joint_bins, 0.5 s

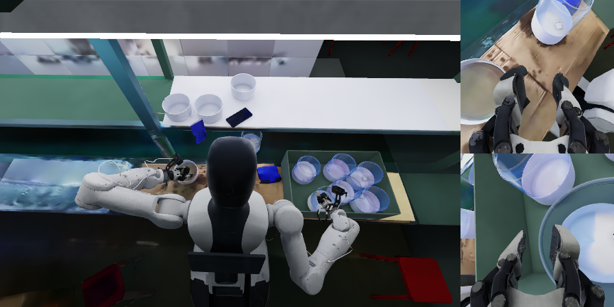R joints -138 -72 159 -114 2 -28 61, 192 -523 205, 82 18 -55, -13 -87 -48, 34. L joints 89 32 -50 -128 10 -29 21, 284 253 256, 37 -74 -56, -75 -59 29, 33. Camera -184 -25 1356, 49 3 -87, 3 -100 -1

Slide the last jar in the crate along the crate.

116 147 152 116 128 130 132 73 128 128 128 128 128 128 128 71
